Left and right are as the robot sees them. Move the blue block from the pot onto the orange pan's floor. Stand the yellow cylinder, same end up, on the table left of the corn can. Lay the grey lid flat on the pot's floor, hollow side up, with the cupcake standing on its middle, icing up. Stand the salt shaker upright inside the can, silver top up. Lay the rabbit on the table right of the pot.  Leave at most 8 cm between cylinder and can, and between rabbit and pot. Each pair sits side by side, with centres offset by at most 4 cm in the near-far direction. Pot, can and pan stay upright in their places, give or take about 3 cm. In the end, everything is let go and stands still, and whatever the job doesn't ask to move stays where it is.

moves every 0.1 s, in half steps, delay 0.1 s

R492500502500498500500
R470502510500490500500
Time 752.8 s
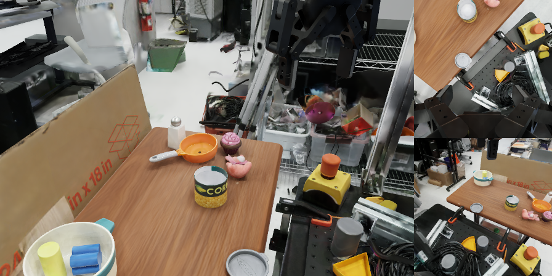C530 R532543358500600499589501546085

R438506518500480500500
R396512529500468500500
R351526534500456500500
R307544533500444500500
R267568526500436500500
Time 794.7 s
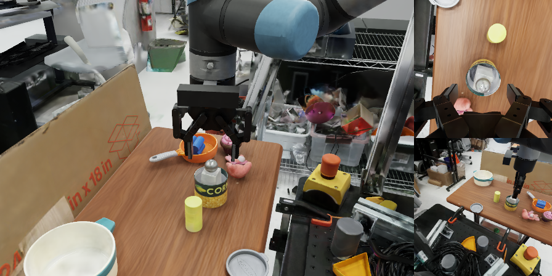C530 R500591391500600500401500510071

R497490501
R497494501
R497496501
hold
hold
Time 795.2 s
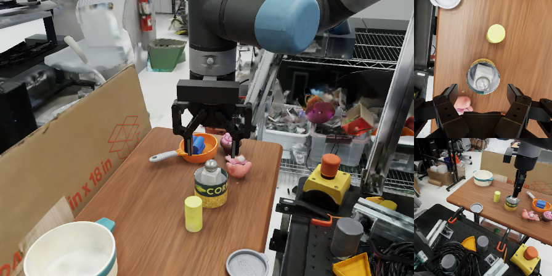C530 R500590391500600500401500510071

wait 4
R508508514500498500500
R527528549500490500500
R555552591500482500500
R584574625498474499500
R600584637498470499500
R594576619498474499500
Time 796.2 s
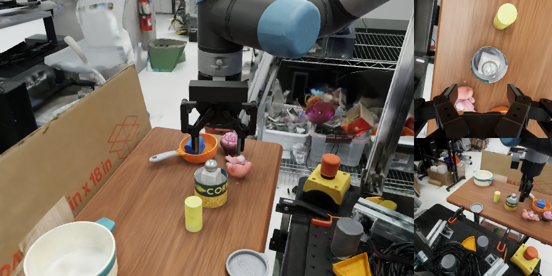C530 R506595402500600500400500503071

R571558584498482499500
R546538551498488499500
R528524526498494499500
R516516512
R510512503
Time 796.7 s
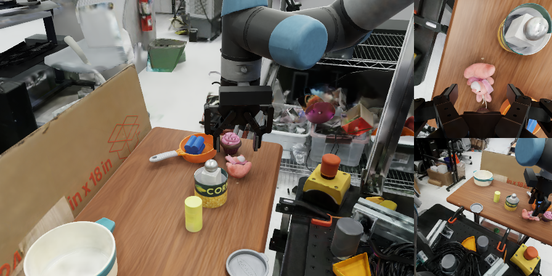C530 R514601413500600500400500495071

R507510500
R505508499
R504506498
hold
hold
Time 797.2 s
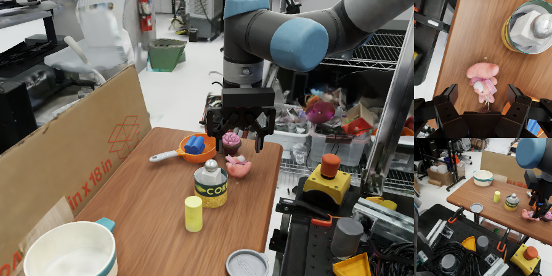C530 R515603413500600500400500494071

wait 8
R499518502
R499554502500504500500
R499572502
R500566500
R501550498
